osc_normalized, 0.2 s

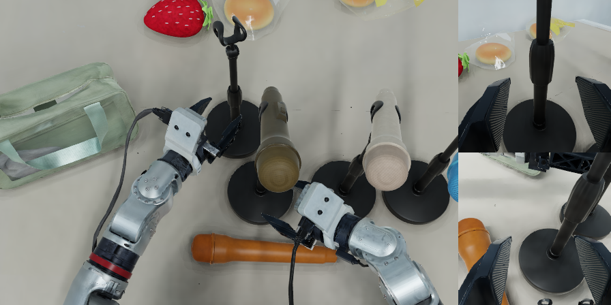R 312 -25 113, 46 80 -38, 88 -46 9, 54. L 450 67 127, 83 -55 -10, -55 -84 5, 54. Camera 59 35 903, 38 2 -92, 5 -100 0

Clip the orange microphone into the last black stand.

[-0.083, 0.083, -0.060, -0.261, 0.098, 0.207, -0.32, 0.000, 0.000, 0.000, 0.000, 0.000, 0.000, -0.31]
